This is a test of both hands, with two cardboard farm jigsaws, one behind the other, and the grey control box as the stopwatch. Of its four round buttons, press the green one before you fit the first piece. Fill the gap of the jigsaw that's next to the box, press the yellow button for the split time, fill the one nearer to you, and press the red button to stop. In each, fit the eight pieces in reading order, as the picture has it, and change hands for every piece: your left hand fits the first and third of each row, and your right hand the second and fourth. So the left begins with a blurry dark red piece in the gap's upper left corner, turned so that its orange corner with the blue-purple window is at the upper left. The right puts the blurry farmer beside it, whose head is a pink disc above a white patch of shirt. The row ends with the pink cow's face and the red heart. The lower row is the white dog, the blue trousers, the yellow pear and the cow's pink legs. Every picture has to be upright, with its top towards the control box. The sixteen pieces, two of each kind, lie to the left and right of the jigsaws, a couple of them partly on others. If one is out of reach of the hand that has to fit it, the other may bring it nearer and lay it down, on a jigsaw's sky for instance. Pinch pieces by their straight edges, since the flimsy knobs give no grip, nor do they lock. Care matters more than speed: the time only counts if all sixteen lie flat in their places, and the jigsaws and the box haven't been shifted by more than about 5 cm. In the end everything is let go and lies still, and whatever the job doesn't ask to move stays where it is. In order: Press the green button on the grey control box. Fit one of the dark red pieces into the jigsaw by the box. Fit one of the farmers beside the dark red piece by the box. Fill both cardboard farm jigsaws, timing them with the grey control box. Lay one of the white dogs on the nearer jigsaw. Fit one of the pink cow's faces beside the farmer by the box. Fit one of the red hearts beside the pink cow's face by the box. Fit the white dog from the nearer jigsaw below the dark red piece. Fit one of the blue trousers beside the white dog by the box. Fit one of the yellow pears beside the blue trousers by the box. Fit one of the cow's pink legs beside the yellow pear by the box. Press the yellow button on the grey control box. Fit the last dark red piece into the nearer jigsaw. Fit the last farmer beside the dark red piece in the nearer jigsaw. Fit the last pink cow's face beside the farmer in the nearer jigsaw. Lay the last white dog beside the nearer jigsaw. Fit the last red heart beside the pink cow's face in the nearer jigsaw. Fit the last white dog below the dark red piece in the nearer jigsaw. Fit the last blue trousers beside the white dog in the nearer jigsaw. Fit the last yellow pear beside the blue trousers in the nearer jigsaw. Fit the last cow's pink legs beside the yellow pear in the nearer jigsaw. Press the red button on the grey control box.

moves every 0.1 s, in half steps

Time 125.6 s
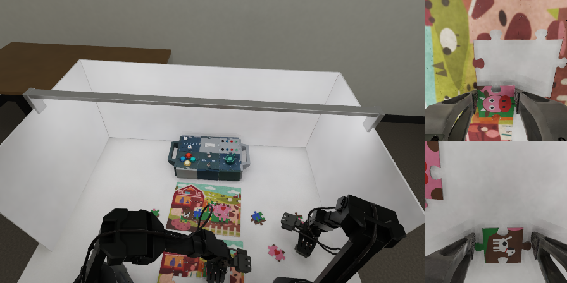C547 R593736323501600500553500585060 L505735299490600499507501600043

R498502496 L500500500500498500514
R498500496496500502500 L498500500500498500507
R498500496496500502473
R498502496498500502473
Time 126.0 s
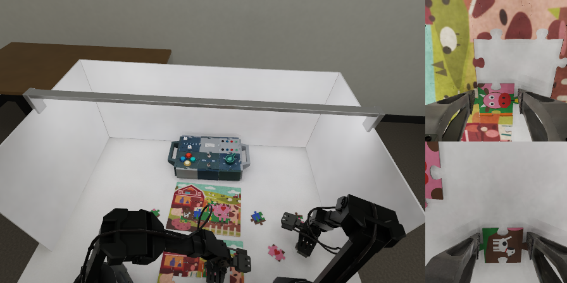C547 R593736323500600499553500585047 L505735299490600499506501600050

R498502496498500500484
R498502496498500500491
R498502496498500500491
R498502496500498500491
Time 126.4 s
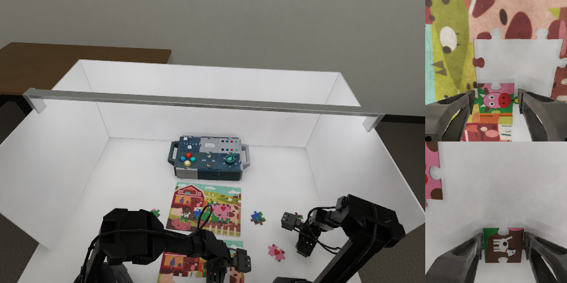C547 R593736323500600499554500584043 L505735299490600499506501600050

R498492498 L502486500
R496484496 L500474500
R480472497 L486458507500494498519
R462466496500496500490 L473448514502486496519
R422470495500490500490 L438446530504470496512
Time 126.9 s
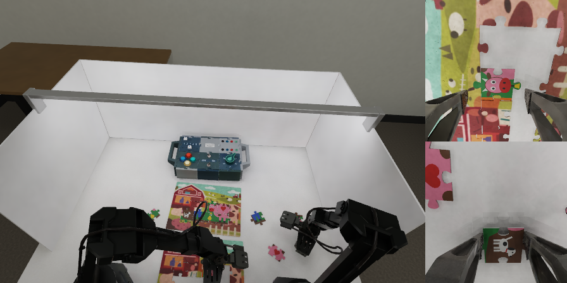C547 R592732323500600499554501584043 L502731300490599499502501600067

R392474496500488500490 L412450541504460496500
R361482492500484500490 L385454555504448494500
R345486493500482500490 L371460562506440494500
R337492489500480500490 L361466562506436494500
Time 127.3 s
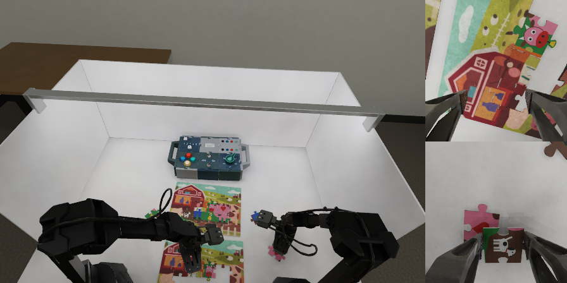C547 R570729323500600499550500586043 L484723309493600498472500596069

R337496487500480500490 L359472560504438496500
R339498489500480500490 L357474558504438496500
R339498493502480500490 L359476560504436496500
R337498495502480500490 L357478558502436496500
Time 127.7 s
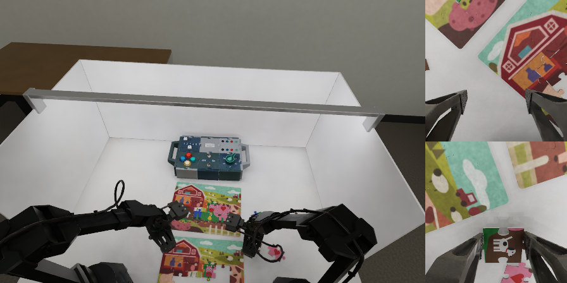C547 R538729321501600499541500591043 L455717323498600499433499574069

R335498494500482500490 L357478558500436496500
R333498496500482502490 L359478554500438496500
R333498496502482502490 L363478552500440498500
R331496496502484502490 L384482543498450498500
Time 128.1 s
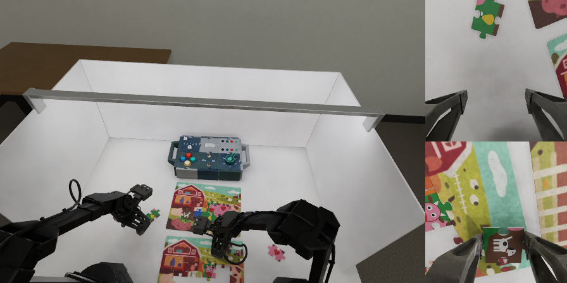C547 R511729321501600499533500594043 L430713333500600499410500543069

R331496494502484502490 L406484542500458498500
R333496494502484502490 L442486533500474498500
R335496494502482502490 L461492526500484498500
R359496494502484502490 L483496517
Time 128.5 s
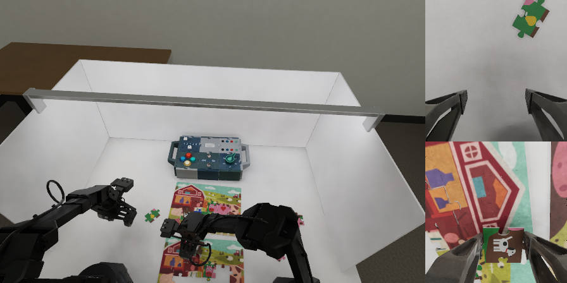C547 R484730321502600499525500597043 L419712337501600499404501527069

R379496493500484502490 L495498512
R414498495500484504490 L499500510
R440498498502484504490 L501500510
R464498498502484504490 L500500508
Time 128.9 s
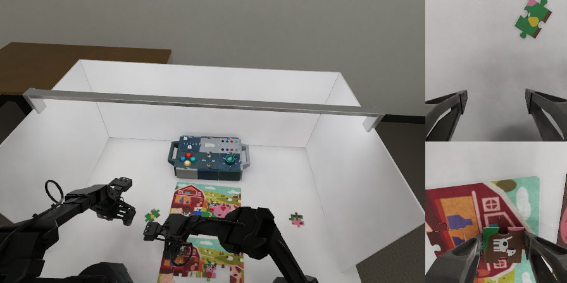C547 R472733321503600499517501599043 L418711337501600499404502527069

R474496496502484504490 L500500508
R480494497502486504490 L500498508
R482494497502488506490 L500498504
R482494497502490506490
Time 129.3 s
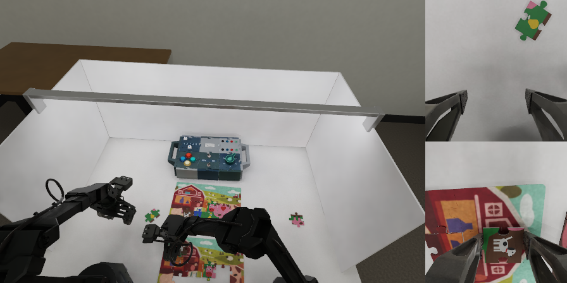C547 R471734321503600499511501599043 L418711338501600499404502527069

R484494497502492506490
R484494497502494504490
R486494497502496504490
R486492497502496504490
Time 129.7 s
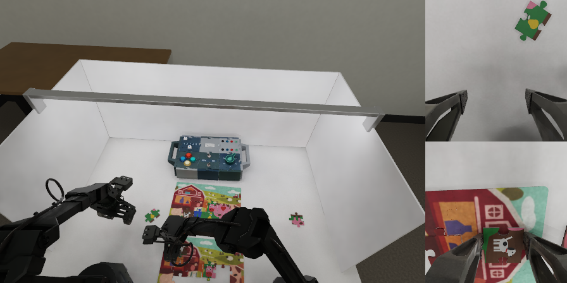C547 R471735321503600499510501599043 L418711338501600499404502527069

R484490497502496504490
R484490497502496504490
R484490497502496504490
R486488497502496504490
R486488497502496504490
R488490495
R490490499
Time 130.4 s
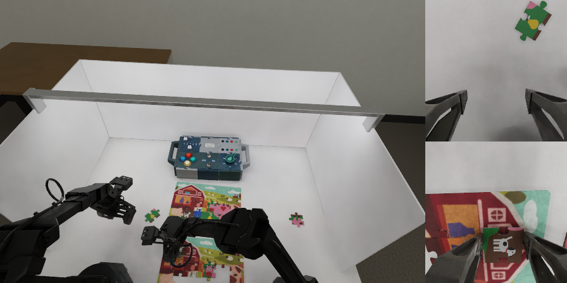C547 R470735320502600499509500600043 L418711338501600499404502527069

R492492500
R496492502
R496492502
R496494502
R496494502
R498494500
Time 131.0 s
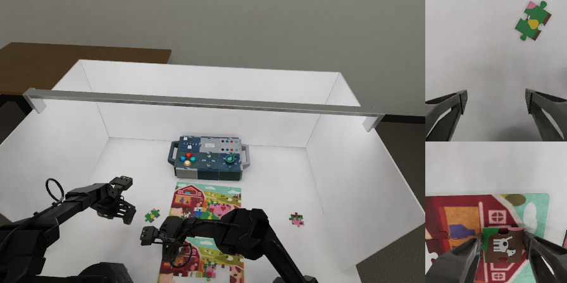C547 R469735320502600500508500600043 L418711338501600499404502527069

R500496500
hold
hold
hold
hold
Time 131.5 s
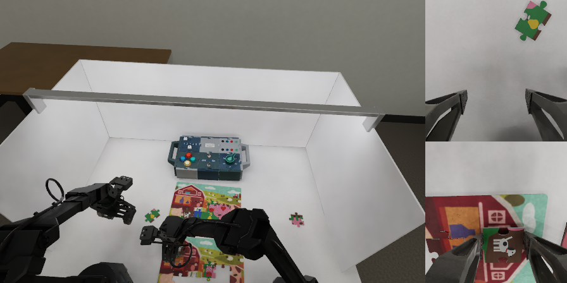C547 R469734320501600500508500600043 L418711338501600499404502527069

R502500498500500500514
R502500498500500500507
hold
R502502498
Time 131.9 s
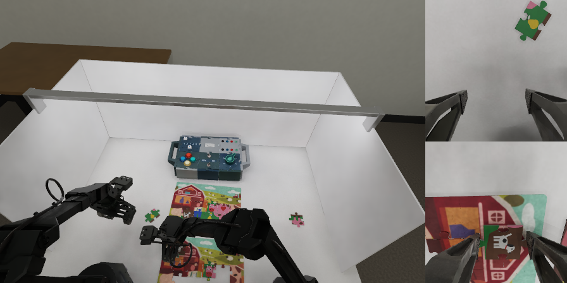C547 R469734320501600500508500600050 L418711338501600499404502527069

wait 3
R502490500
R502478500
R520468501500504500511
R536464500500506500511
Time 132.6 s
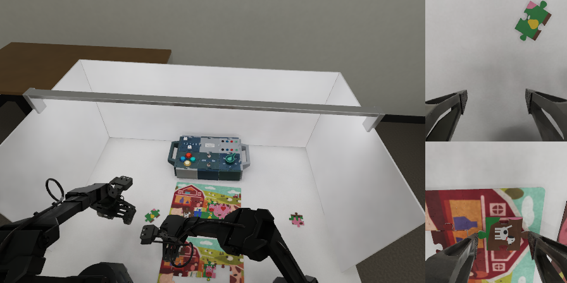C547 R471730319501600500508500600057 L418711338501600499404502527069

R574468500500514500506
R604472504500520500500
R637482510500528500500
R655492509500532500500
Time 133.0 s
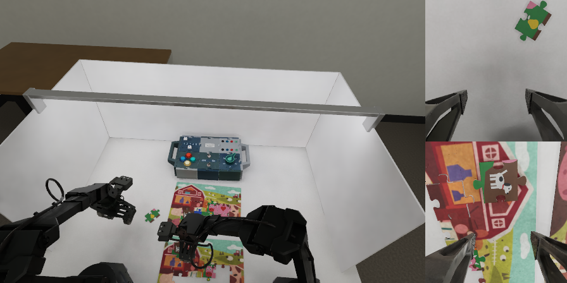C547 R486726318501600500517500599060 L418711338501600499404502527069

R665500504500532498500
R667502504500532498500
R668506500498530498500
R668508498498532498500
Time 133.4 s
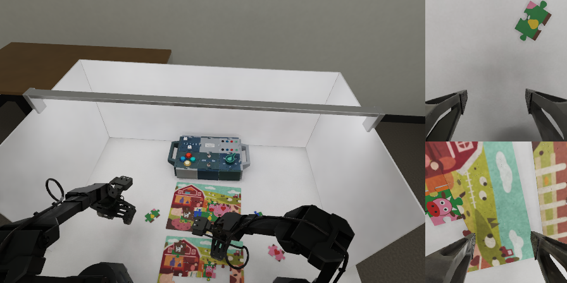C547 R517724319500600501536499593060 L418711338501600499404502527069

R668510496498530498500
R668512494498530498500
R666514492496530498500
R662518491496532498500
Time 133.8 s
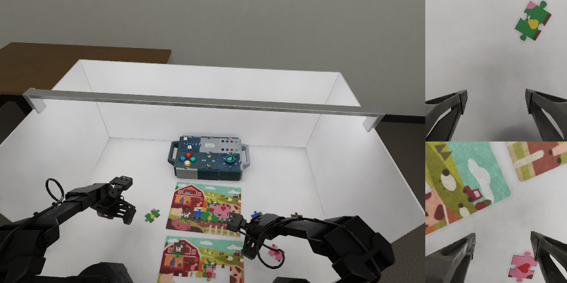C547 R545725319500600502550498586060 L418711338501600499404502527069

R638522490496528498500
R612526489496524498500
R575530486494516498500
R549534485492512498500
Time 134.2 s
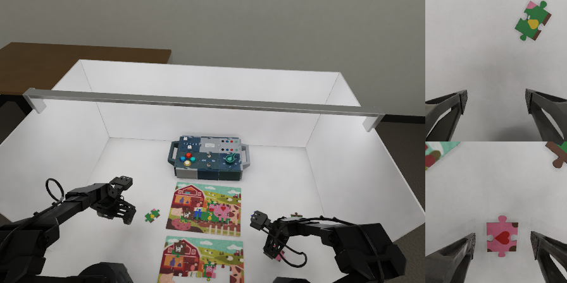C547 R562726319500600503560497580060 L418711338501600499404502527069

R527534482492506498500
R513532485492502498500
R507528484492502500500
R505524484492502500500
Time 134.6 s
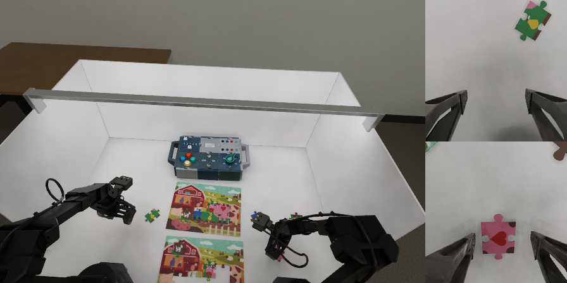C547 R565730319500600503561497579060 L418711338501600499404502527069

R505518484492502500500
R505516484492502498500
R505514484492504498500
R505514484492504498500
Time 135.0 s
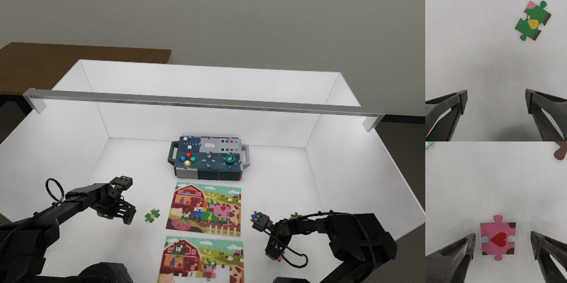C547 R565731319501600503561497579060 L418711338501600499404502527069

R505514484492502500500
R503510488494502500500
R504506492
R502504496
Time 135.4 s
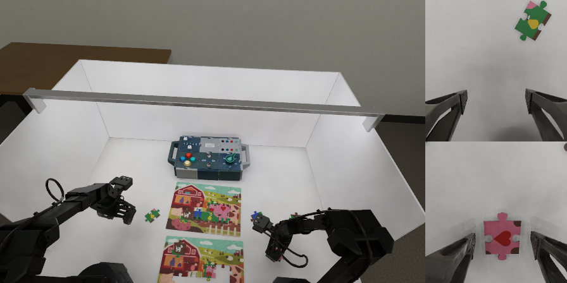C547 R565732318501600500562500579060 L418711338501600499404502527069

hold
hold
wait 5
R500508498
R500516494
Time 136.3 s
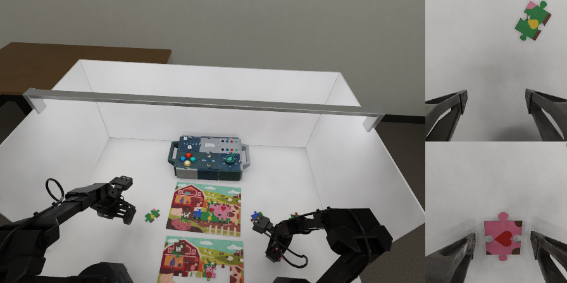C547 R565733317501600500562500578060 L418711338501600499404502527069

R502518496
R502516498
R500512500
R500510500
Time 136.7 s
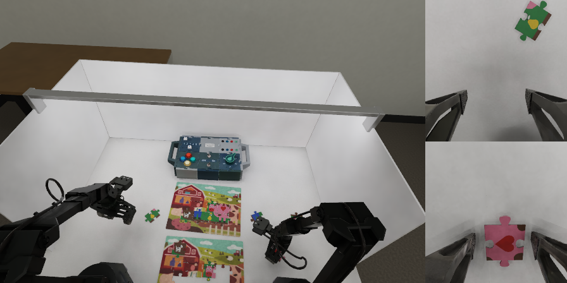C547 R565736317501600500562500578060 L418711338501600499404502527069

R500506500
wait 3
R500502500
R500500502
R500500502500500500474
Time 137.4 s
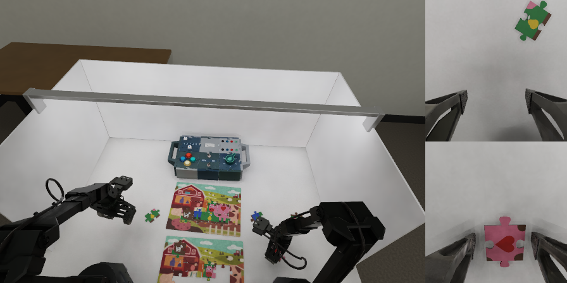C547 R565736317501600500562500578055 L418711338501600499404502527069

R500500500500500500474
R500500500500500500484
R500500500500500500491
R498500500500500500491
R498500500498500500491
R498492500 L514506495500486500492
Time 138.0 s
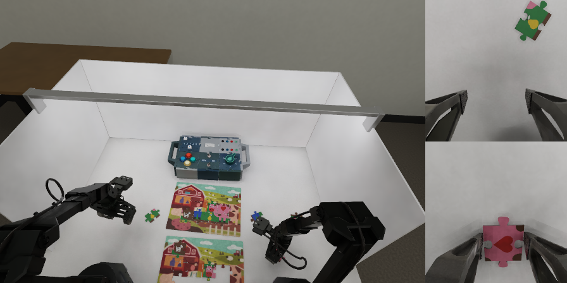C547 R566736317501600499562500578043 L419711338501600499403502526067

R500482500 L527510490500474500492
R482472497500494500490 L557518479500448500495
R464466494502488500490 L578526465498428500500
R423470480504478500490 L600532458498410500500
